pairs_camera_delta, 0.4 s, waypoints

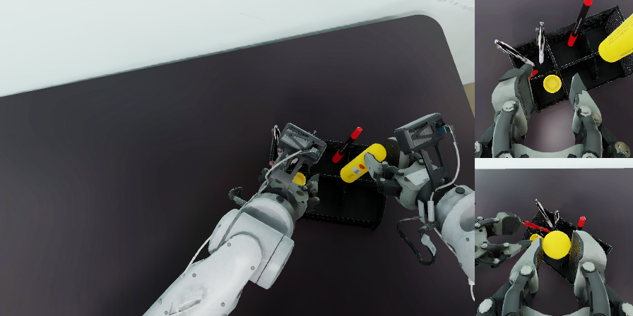R 221 -5 940, -52 -50 69, 85 -36 38, 31. L 109 26 1021, 37 -40 84, 87 48 -15, 40. Camera 1164, 0 -28 -96

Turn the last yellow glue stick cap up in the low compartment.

R: position x=+0 y=+0 z=+0 rotation rx=+0.1 ry=+0.1 rz=+0.0 grip=-31 | L: position x=+0 y=+4 z=+19 rotation rx=+0.3 ry=-0.3 rz=+0.3 grip=-1
